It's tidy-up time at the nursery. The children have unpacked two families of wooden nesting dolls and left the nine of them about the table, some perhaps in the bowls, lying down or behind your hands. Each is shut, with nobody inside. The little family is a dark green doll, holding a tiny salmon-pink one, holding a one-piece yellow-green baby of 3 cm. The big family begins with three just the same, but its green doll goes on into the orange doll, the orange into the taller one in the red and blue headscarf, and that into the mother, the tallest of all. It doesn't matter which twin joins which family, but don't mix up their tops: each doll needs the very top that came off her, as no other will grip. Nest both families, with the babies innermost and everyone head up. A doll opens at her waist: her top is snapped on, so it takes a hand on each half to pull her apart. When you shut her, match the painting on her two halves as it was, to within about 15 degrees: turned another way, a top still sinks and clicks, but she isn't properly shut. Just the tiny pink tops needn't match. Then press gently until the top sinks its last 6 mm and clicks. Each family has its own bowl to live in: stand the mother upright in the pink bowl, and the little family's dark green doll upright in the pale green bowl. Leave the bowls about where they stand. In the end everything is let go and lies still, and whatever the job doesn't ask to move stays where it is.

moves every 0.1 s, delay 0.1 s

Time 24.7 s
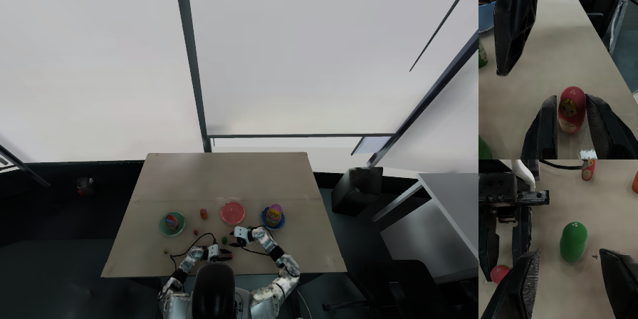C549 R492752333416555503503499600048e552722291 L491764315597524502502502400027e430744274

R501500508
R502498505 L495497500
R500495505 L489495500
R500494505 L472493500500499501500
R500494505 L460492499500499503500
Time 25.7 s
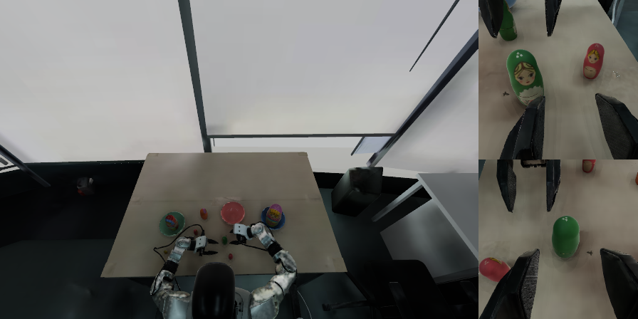C549 R492753335418558500500500600049e549721294 L474761326593536501500504400041e424737281

L497514526498499507500
L496510512499499504500
L497505505
L497501502
L498500502
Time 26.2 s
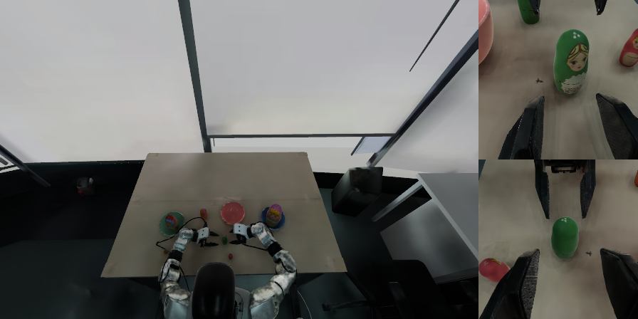C549 R492753335418557500500500600049e549721294 L474764334591542501501502400041e430735290

L498500502
L498499502
L498499502
L498499502
L499499501
hold
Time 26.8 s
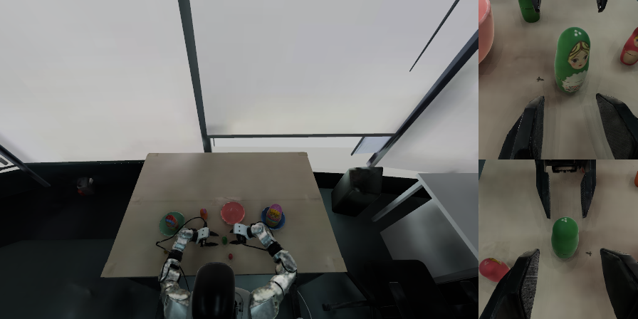C549 R492753335418558500500500600049e549721294 L474765334590543502501502400041e430735290

hold
hold
hold
R492505499 L507504500
R484510498 L515508499
R478514498 L522511498
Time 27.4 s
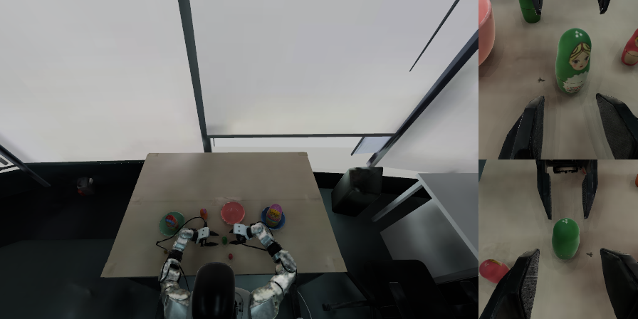C549 R491753335418557500500500600049e548721295 L475765334590543502501503400041e430735290

R478517498 L524513498
R483515500 L519511498
R488511500 L514509499
R493506500 L508504500
R496503499 L505502499
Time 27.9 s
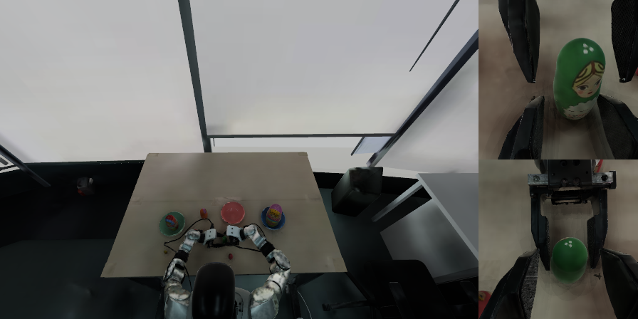C549 R484758335418558500500500600049e544724296 L482769334590543502501502400041e434737291

R497502498 L503501499
R497501498 L503501499
R497501498 L503501499
R498501498 L503500499
L502500499
hold
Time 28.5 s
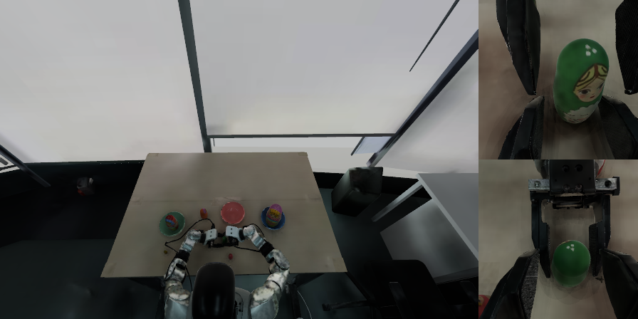C549 R483759335418558500500500600049e543725296 L483769334590543502501502400041e434737291

hold
hold
R500500500500501500466 L500499500500500500474
R500500500500501500466 L500500500500500500474
R500500499500500500479 L500500500500500500485
R501500499499500500489 L500500500500500500488
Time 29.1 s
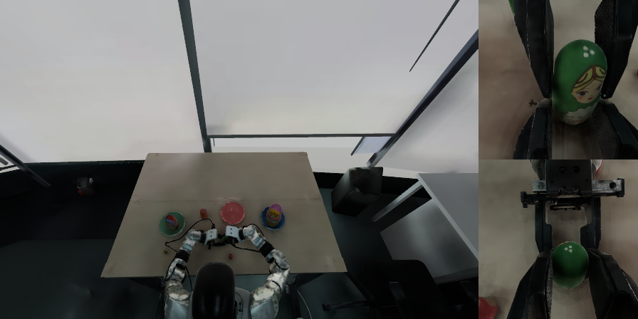C549 R483759335418558501501499600026e543725296 L483769334590543502501502400029e435737291

R501500500499500500489 L500500500500500500488
R500500500500500500490 L500500500500500500488
R501498500500500501490 L500503500499500501490
R500496500501500502490 L500506500498500502490
R500491500 L500508500498500502490
R499487499502500503490 L499509500497499502490
R497483499501499504490 L497509500497498502490
R495480499501498504490 L495509500497498503490
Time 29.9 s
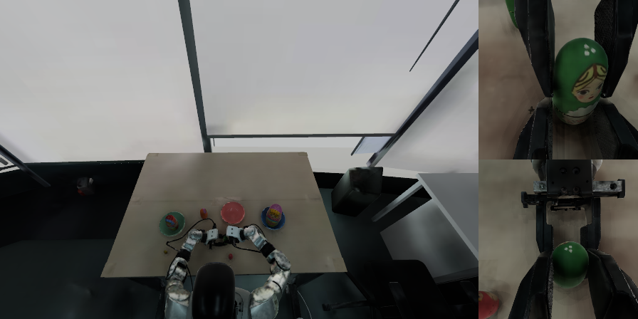C549 R484758335419558503502499600026e544724296 L485769334591542500499502400028e436737292

R495480499500498503490 L495509500497498503490
R499486501499500499490 L495508499497498503490
R500489502 L495506498498498502490
R500489502 L495503498
R500491502 L496500498500499500490
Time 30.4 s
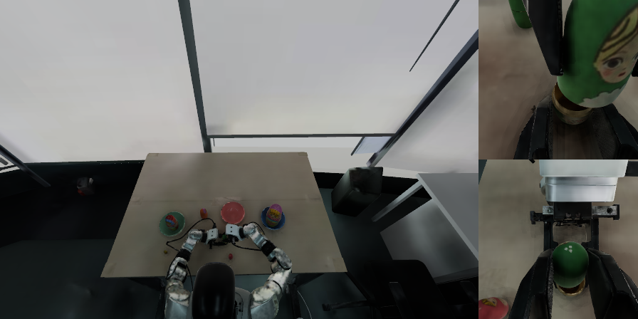C549 R483752335418557500500499600026e545722297 L484769334590543501500502400028e436737292

R500492502 L496498498
R500494502 L498498498
R500496502 L498499499
R500496502
R500496502
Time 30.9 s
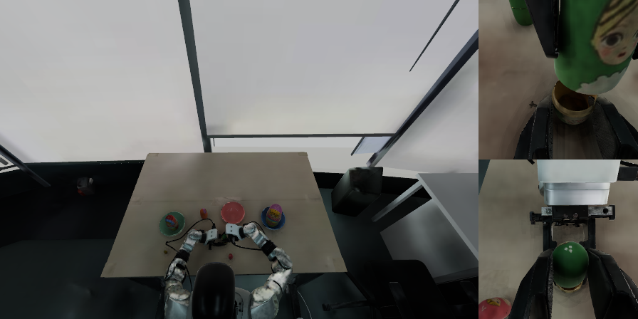C549 R483751335418557500500500600026e545721297 L484769334590544502501502400028e435737291

R500497502
R500498502
R500498502
hold
hold
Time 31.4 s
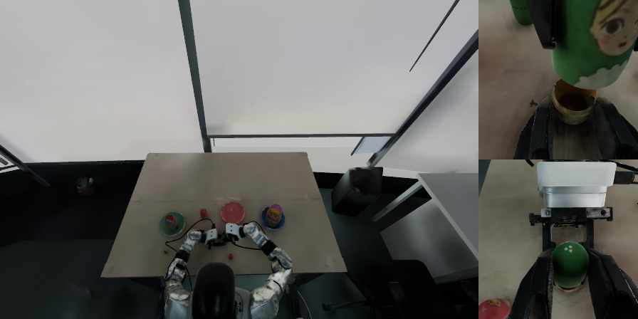C549 R483750335418557500500499600026e545721297 L483769334590544502501502400028e434737291

hold
hold
L500500500500500499516
L500500500500500499516
L500500500500500500512
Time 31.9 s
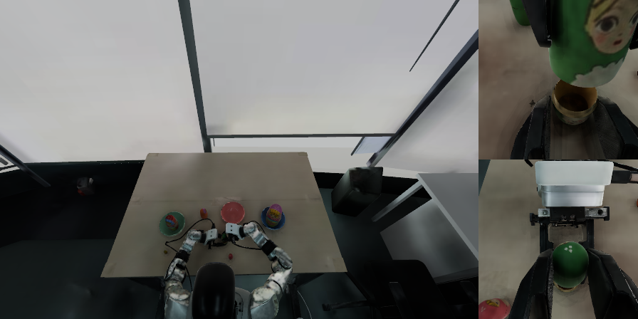C549 R483750335418557501500500600026e545721297 L483769334590543502501502400036e434737291

hold
hold
hold
hold
R508500500 L495498500
R517499500 L489496500
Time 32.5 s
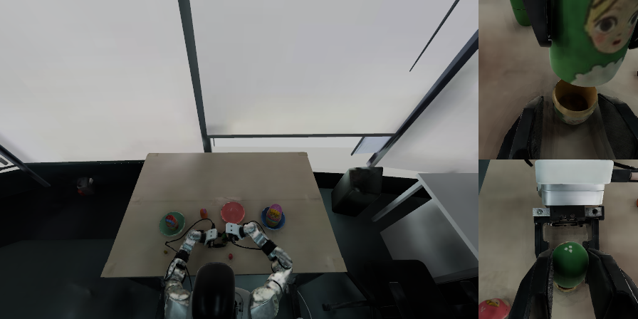C549 R483750335418557501501499600026e546721297 L483769334590543502501502400043e434737290

R527498499 L480489496
R532497498 L473483492
R526497499 L473475474501500498496
R518498499 L478469459501501496500
R508499499 L505474457502501495494
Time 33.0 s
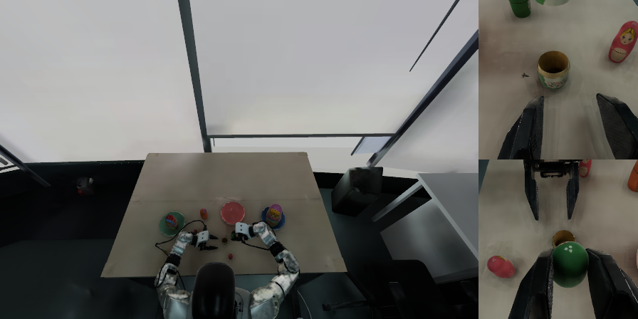C549 R495749335418557501501499600026e551719294 L472765327590544502502500400041e426736285

R504500499 L531481465503501495500
L535490478502500497500
L527497486
L514501495
L505502498
